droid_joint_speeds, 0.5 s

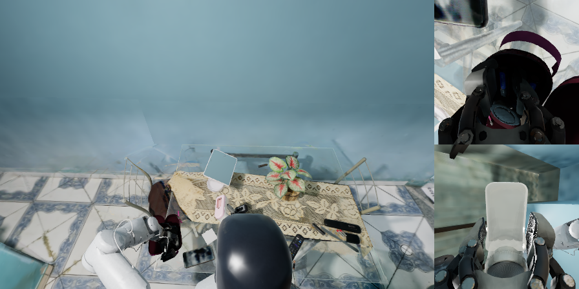R joints -74 -84 57 -79 54 -27 41, 449 40 267, 57 55 61, 0 74 -67, 58. L joints -16 -39 61 -83 118 2 37, 363 313 16, -4 -43 -90, -27 87 -41, 19. Camera -49 47 1281, 68 1 -74, -1 -100 -3

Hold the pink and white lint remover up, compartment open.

[0.00, 0.00, 0.00, 0.00, 0.00, 0.00, 0.00, 0.86, -0.03, 0.01, 0.01, -0.01, 0.00, -0.01, 0.01, 0.84]
